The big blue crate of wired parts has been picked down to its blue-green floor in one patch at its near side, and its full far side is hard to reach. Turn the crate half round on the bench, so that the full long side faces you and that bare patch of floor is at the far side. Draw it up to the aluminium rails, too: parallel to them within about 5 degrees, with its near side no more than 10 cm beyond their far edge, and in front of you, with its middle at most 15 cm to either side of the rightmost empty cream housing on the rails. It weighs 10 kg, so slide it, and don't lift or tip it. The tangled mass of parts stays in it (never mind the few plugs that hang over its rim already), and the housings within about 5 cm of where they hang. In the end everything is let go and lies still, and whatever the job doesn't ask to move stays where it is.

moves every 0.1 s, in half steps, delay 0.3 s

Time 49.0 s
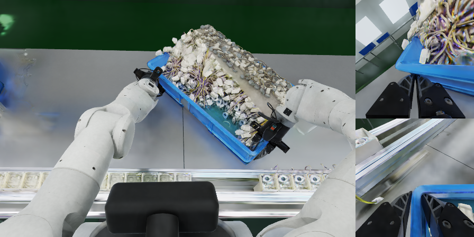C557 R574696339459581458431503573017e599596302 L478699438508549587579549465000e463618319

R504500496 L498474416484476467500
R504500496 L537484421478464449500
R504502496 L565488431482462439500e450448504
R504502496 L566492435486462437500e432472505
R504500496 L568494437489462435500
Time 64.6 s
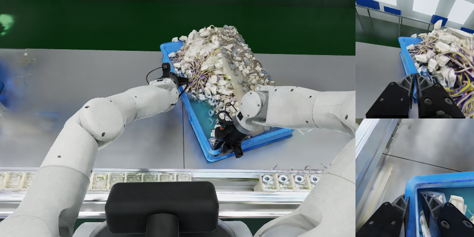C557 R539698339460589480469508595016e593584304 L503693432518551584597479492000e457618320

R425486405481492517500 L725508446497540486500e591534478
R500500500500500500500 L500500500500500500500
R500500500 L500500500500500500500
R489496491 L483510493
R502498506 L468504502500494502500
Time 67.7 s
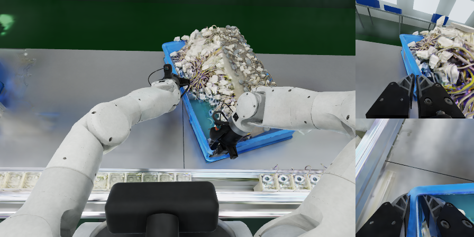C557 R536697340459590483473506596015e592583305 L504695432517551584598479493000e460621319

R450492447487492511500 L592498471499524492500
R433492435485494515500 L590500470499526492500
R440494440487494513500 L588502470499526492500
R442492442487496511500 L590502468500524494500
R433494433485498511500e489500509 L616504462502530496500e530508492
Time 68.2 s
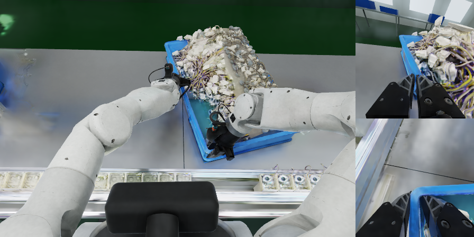C557 R533697339458589483476507597016e593583304 L505695433521550584597481487000e460622319

R427494429485498513500e489500511 L628504461502532496500e539514489
R422498423485498511500e487502511 L606508464500524496500
R434498422485492511500e489504511 L669506452500538494500e561524482
R453500433487490509500 L643522448495528492500e551522482
R427500407481486515500e489504511 L649532447493526492500e563534478
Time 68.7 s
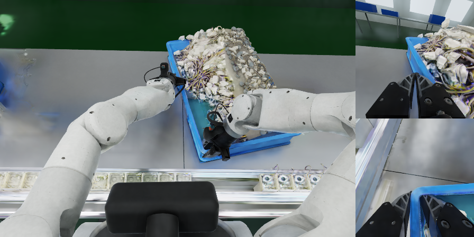C557 R530696340456589486482506598015e593583304 L506693434522548585597484484000e458621319

R464502438487490509500 L711526447495540488500e596552469
R431506403479486514500e487504513 L625528451496522494500
R450504419483488509500e489502511 L674530442493534490500e574540473
R500500500500500500500 L500500500500500500500
R500500500500500500500 L500500500500500500500
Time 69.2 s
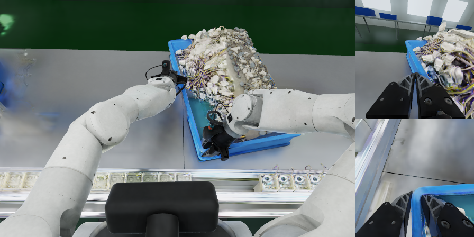C557 R530695340455588487482505598015e594583304 L504691436521547586598487484000e459620319

R501504488 L489510493
R503504490 L476502504
R506502496
R506504494 L504502498
R506504494
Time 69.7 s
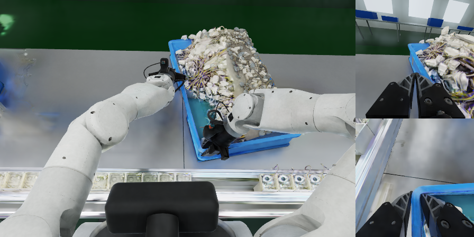C557 R529694340453587487482505598015e594583303 L499690437517546587598488487000e459620320

R506504496 L504502498
R504504496
R504504496
R504504496 L499502492498502498500
R504504496 L497504482498504494500
R504504496 L491514451491510485500
R504504496 L488526421486518475500
R504504496 L490520439489514481500
R504504496 L494512466493506492500
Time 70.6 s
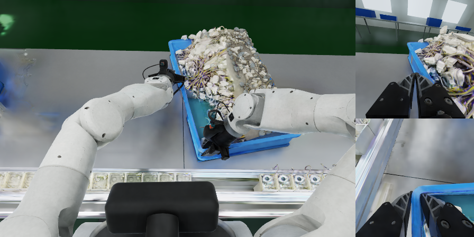C557 R529694340453587487482505598015e594583303 L499691434521547586598484484000e455618320

R504504496 L503500488
R504504496
R504504496 L500496502
R504504496
R504504496
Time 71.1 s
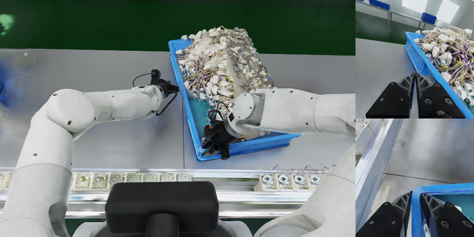C557 R529694340453587487482505598015e594583303 L498695423533550580594473478000e442613321

R504504496
R504504496
R504504496
R504504496 L504502502
R504504496 L508504505
R504504496 L519510511
R504504496 L525514512498500498500
R504504496 L527516514
R504504496 L525516516
R504504496 L521516513
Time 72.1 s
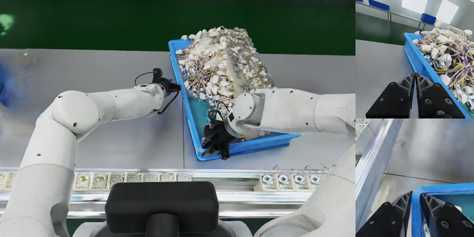C557 R529694340453587487482505598015e594583303 L501695426533549580594473478000e446615321

R504504496 L517512509
R504504496 L508508505
R504504496 L506506502
R504504496 L502506500
R504504496 L502506498
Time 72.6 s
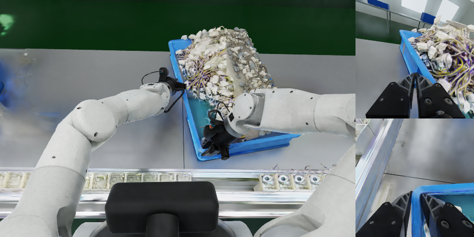C557 R529694340453587487482505598015e594583303 L505697429533549580594472478000e452620320

R504504496 L502504498
R504504496 L502504498
R504504496 L502504498
R504504496
R504504496
R504504496
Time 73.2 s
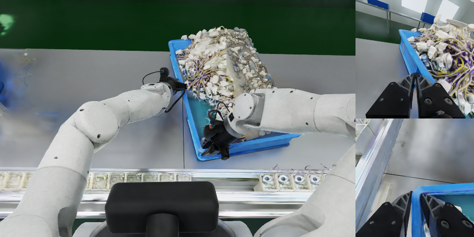C557 R529694340453587487482505598015e594583303 L506698429533549580594472478000e453621320

R504504496
R496512500 L500500498
R490520505 L502500498
R488518507 L504500500
R492510497 L516496497
R495504488 L529498490
R499502486 L531498490
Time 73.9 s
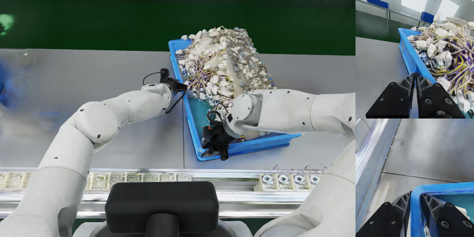C557 R529697340454588486482506598015e593584304 L506699429533550580594472478000e454621320

R499500486 L533498490
R499502480500498500500 L547496485
R502502476 L559494482
R506502474498496502500 L569494477500508498500
R508502475 L567494477500510496500
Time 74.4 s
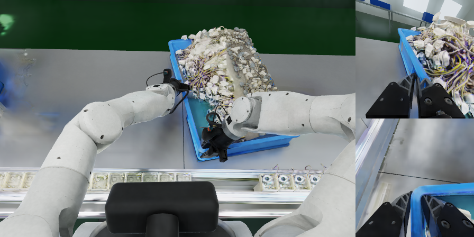C557 R529697340454588489483503598016e594584304 L508698428529550581595474482000e456621320

R512504471496494500500 L572494475502512494500
R514504469496492498500 L582492470502512494500
R514506469494494498500 L580492470500512494500
R516506467494494498500 L582492470500514494500
R522506464494492498500 L588492468500514494500
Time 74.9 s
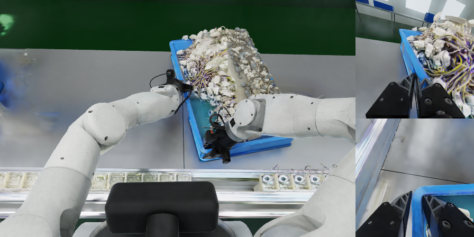C557 R531697340454588490481501598017e595584302 L510699428526550582596476484000e458622319

R525506460492492499500 L592490465501516492500
R525508458490492497500 L592490465501516492500
R534508447488488495500 L618486462501518490500e537504491
R533508454487490493500 L608490464501516490500
R515508459488492495500 L620484466501518490500e543508489
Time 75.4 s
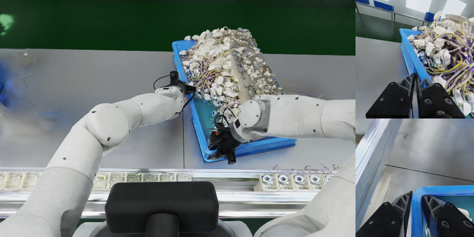C557 R536697339455589490477499597017e597583300 L514699426526550583596477484000e460622319

R513508459488492495500 L632488461501520488500e545510487
R519508457488492495500 L614488466501518488500
R519508461488492495506 L675476458503526484500e567518481
R518510465490494497500 L645496450499522488500e551516482
R520510465490494497500 L618496468499514490500
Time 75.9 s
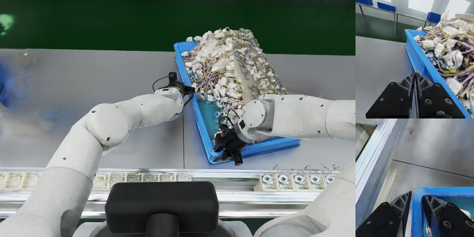C557 R540697337459590487474502596019e598582299 L513699426524550583596477486000e460622319

R520510465490496497500 L698490462501526486500e602544467
R522510464488496495500 L629504453497518488500
R500500500500500500500 L500500500500500500500
R500500500 L500500500500500500500
R498502494 L538496495500508496500
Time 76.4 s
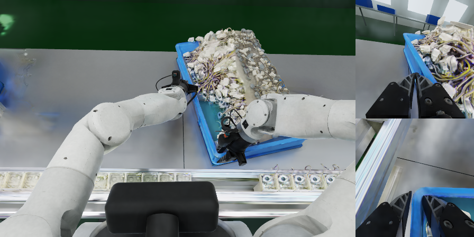C557 R543696336460590485471503596019e598581298 L516696427524549584596477486000e461621319

R498500494 L527506490498506498500
R498500494 L496504502
R498502494 L496504500e496502500
R498502494 L496502500
R498500494
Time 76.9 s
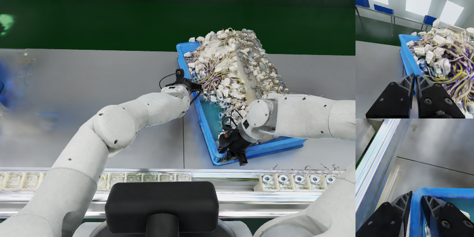C557 R544696336460590485471503596016e598581298 L518695427526548584596476484000e464622318

R498500494
R500502494
R494502498 L497508488
R492502505 L497516480500502498500
R493504509 L497516480
R495502510 L501510488
R496500500498498502500 L515502491
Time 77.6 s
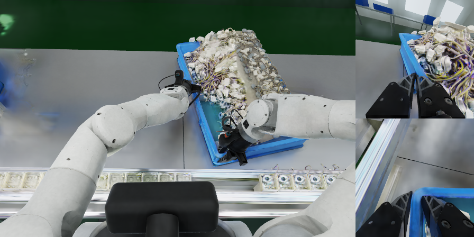C557 R544697336460591485471504596016e598582298 L518697426527548583596476483000e463622318

R495500490 L527496490500502498500
R497500492 L530496492
R497500488 L530496492
R497502484498498504500 L543494487500504498500
R499502480494496502500 L555494482500508494500
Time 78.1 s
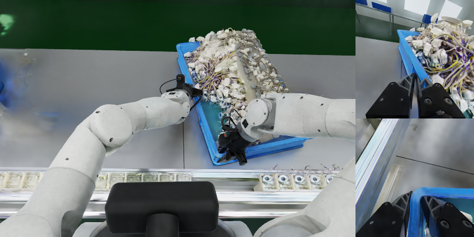C557 R544697336460590483471505595015e597582299 L519698423528548583595475483000e462622319

R502502478492494501500 L563492478499510492500
R505502480492494501500 L563490478500512494500
R510504477492494499500 L568492475499514492500
R514504475492494495500 L574490473499514492500
R518504475491494493500 L578490472499514490500
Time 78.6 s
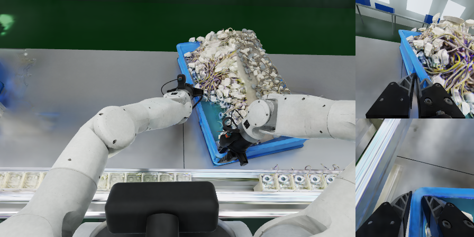C557 R544697336459590483470504595017e598582299 L520699423525549584596476485000e464623318

R516506475492494495500 L580490472499516490500
R518506475491494493500 L578490472499516490500
R520506473493494490500 L578490470501516490500
R522506472493494488500 L578488468501516490500
R520506473491494491500 L576488471499516490500
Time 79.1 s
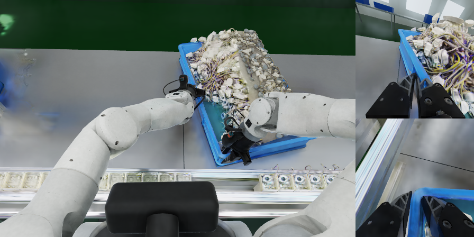C557 R547697335463591481467506594017e598581299 L522699423526549583596475485000e465623318

R518506475491494491500 L574490471499516490500
R516508475491496493500 L572488473499516490500
R518508475493496492500 L570488473499514492500
R520508477493496490500 L570488473499514492500
R520508477493496488500 L570488473501514492500e510506495
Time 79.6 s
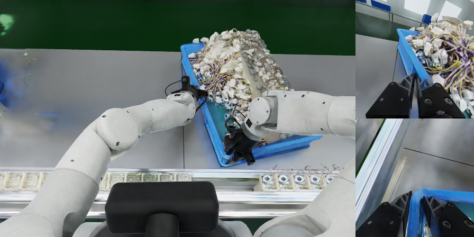C557 R551697334469593479465509593017e597580299 L525699422529548583595473483000e465624317

R518506477495496490500 L578486472501516490500e514510493
R522506476495498490500 L572488475499512490500
R518506477493498492500 L576486475499514490500e520504493
R521506479493498492500 L586484474501516490500e525506490
R523506478493498490500 L592484473501514488500e533508488
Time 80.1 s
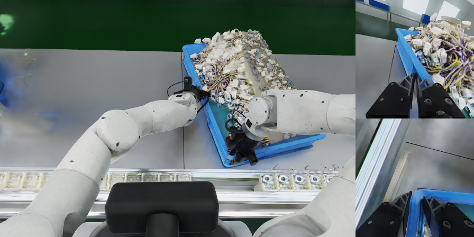C557 R554697334476595479465511593017e596578299 L528699421531548582594472482000e466625317

R524506476493498488500 L579488476499512492500
R522508476493496490500 L602480475501518488500e543512483
R523508478493498492500 L596486471499516490500e537512485
R500500500500500500500 L500500500500500500500
R500500500 L500500500500500500500
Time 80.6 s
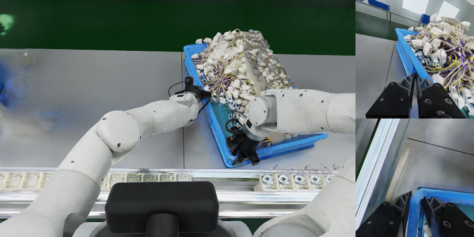C557 R556697334480596479464512592018e595577299 L529699421533547582593471480000e466625317

R502502500 L489508493
L480506499
L500496502
hold
L498498502
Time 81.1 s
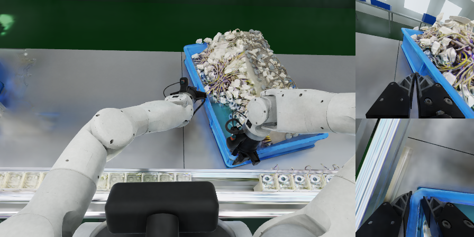C557 R556697334480596479464512592016e595577299 L524700420530548582594472482000e462624318

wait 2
L492494497
L483490491
L452476475498504502532
L427466459498506502532
L404454453491522509522
L400452445483538515500
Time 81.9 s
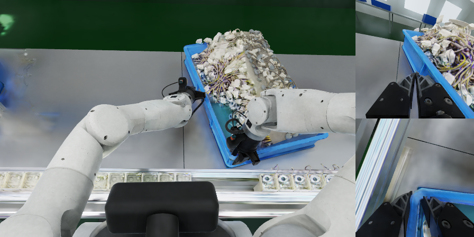C557 R556697334480596479464512592016e595577299 L520698418530549582594472482009e454618319

L388442450483544519500
L390442450483546521500
L388444450484544523500
L388444452486544523500
L390444454490544525500
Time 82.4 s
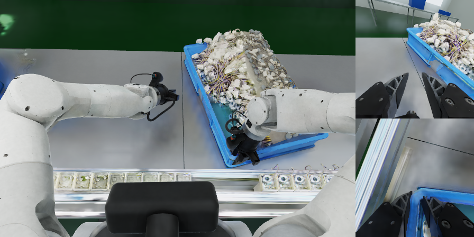C557 R556697334480596479464512592016e595577299 L497688405545562564589479459031e429598319

L388446454490542527500e475426460
L388448452492542529500e485430463
L385446456496542530500
L393450459496536528500
L403454463498534526500
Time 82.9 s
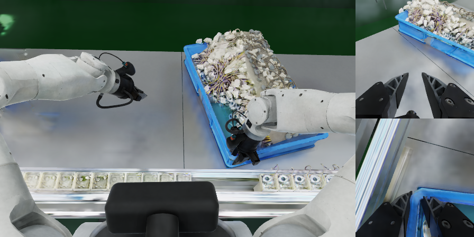C557 R556697334480596479464512592016e595577299 L470676390550580534567490426031e416578308

L436468476501522518500
L463480491503510508500
L487492493
L496498496
hold
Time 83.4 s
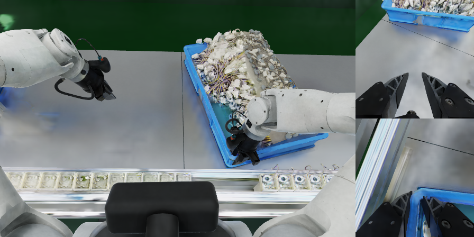C557 R556697334480596479464512592016e595577299 L448666381539590519544500410031e413567301

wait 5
R498500506
R491500517500500496500
R488502507
R488500495
R485500489500500498500
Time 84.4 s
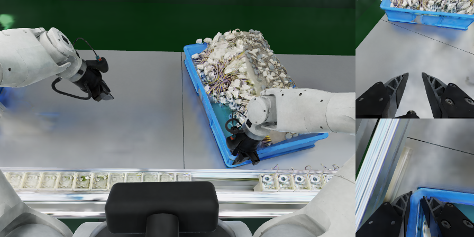C557 R556697334481596479464513592016e595577300 L447665380539590519543500410031e413567300

R481498487
R469498486498502504500
R457498485499504508500
R447496484499504510500
R437494482499504512500
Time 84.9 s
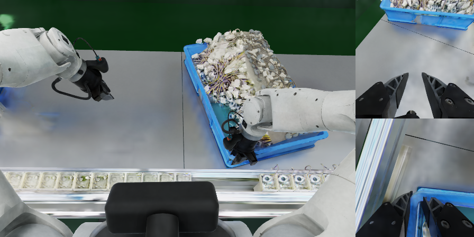C557 R556697334484597480466514593015e593577301 L447665380539590519543500410031e413567300

R428494479497502516500
R427494483497502516500
R384494476498506524500e491508513
R388494478498506522500e489508515
R384492476498500524500e489508515
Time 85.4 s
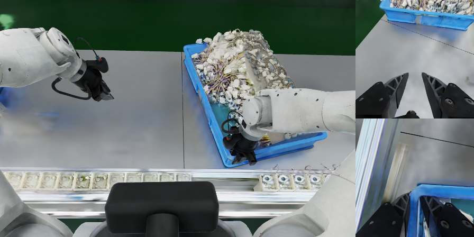C557 R556697335485597482471513595015e593577301 L447665380539590519543500410031e413567300

R378492476498500524500e487510517
R500500500500500500500
R500500500500500500500
R522500500
R523500506
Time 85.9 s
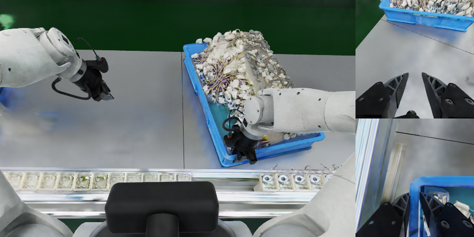C557 R556697336485597483475513596015e594576300 L447665380539590519543500410031e413567300

R504500502
R504500502
R492500505
R478500508500500500500
R465498509500498502500
R468498508
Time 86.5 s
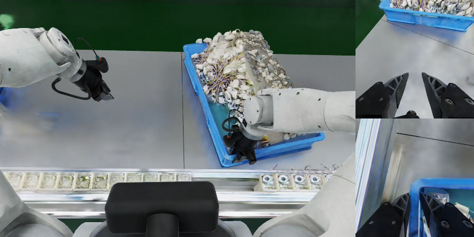C557 R557697336485597483474513596015e594576300 L447665380539590519543500410031e413567300

R480500499500498502500
R487500491500496504500
R483498487500496506500
R481498489500498506500
R473498490499500508500
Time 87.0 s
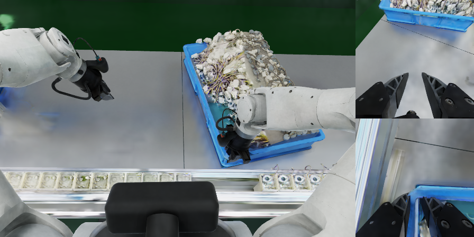C557 R552697336485597482473514595015e592577302 L447665380539590519543500410031e413567300

R461496489499502510500
R449496488499502514500
R441496486499500516500
R429492483497500520500
R427490485498500522500
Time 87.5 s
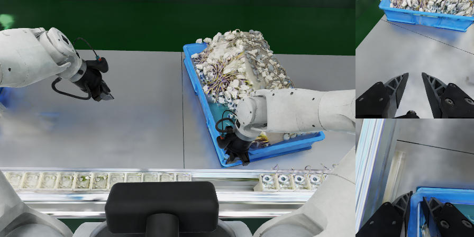C557 R551697335484597483474513596014e593577302 L447665380539590519543500410031e413567300

R437492484497500518500
R447494484497500514500
R443494484497502514500
R426492481497504516500
R415492482497504520500e491506513
